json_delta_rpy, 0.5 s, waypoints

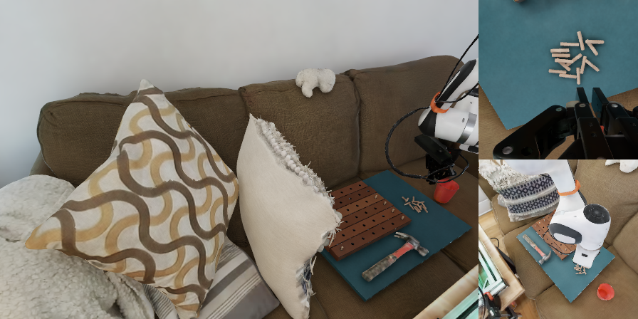R 437 -319 175, -1 -1 -100, 96 -29 -1, 13. Camera 1 733 880, 70 -37 -60, -43 -90 5

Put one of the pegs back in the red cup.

{"arm": {"position": {"x": 35.6, "y": -26.4, "z": -34.1}, "rotation": {"roll": 0.4, "pitch": -1.1, "yaw": 40.2}}}
